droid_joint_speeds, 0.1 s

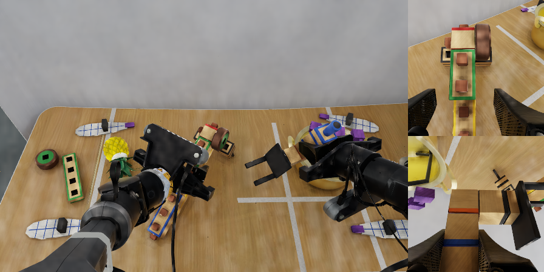R joints -39 71 -31 73 55 72, 295 -160 174, 74 42 -52, -45 89 8, 31. L joints -1 68 -21 79 -25 -56, 293 73 113, 68 -41 -61, -52 -86 0, 62. Camera -51 43 661, 60 0 -80, 0 -100 0

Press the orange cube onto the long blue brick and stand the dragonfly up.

[0.00, 0.00, 0.00, 0.00, 0.00, 0.00, 0.81, -0.02, 0.00, 0.02, -0.05, 0.01, 0.04, 0.39]
